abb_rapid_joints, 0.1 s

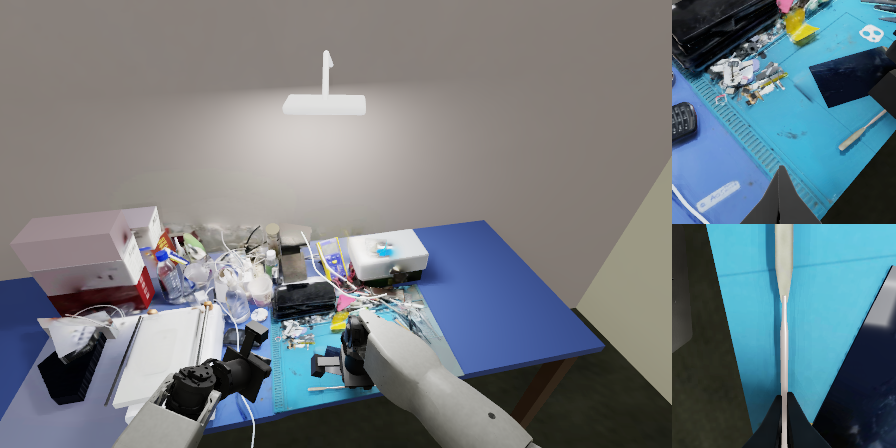R joints -32 -10 50 68 50 -33 80, 581 33 16, 0 9 -100, 100 10 0, 3. L joints -4 30 -9 -105 14 43 23, 566 225 124, 64 -40 -66, -53 -85 0, 0. Torso joints -240. Base. Camera 155 60 807, 81 2 -59, 2 -100 -1
T_ROB_R: MoveAbsJ [-32.3,-10.5,49.6,68.4,50.1,-32.7,79.8], vmax, fine, tool0;
T_ROB_R: g_MoveTo 3.3;
T_ROB_L: MoveAbsJ [-4.1,29.9,-9.5,-104.7,13.5,43.2,22.7], vmax, fine, tool0;
T_ROB_L: g_MoveTo 0.0;
Set_torso [-240.2];
Set_base [0.0,0.0,0.0];

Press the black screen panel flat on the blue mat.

T_ROB_R: MoveAbsJ [-32.5,-10.6,50.2,68.5,49.9,-32.9,80.0], vmax, fine, tool0;
T_ROB_R: g_MoveTo 0.0;
T_ROB_L: MoveAbsJ [-4.0,29.9,-9.5,-105.0,14.0,43.1,22.7], vmax, fine, tool0;
